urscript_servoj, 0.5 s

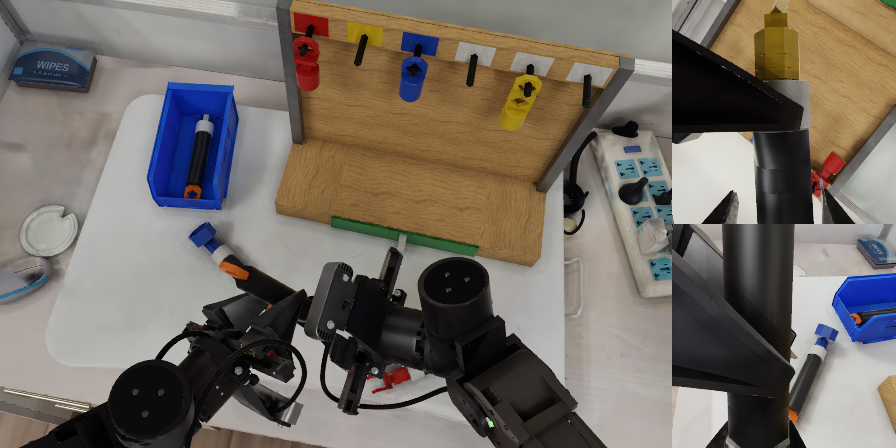R joints 39 89 70 -12 -35 -27, 286 59 191, 16 89 -43, 99 -14 8, 26. L joints -47 54 40 4 -21 139, 289 89 232, 87 -44 -22, 23 75 -62, 43. Camera 120 1 817, 40 8 -91, 19 -98 0
servoj([0.6892, 1.5578, 1.2219, -0.2047, -0.6068, -0.4627]) # right
rq_move(180) # right
servoj([-0.8196, 0.9495, 0.7027, 0.0723, -0.3614, 2.4215]) # left
rq_move(129) # left

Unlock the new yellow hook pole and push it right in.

servoj([0.6911, 1.5566, 1.2261, -0.1916, -0.5762, -0.4682]) # right
rq_move(255) # right
servoj([-0.8198, 0.9515, 0.7060, 0.0723, -0.3654, 2.4118]) # left
rq_move(126) # left
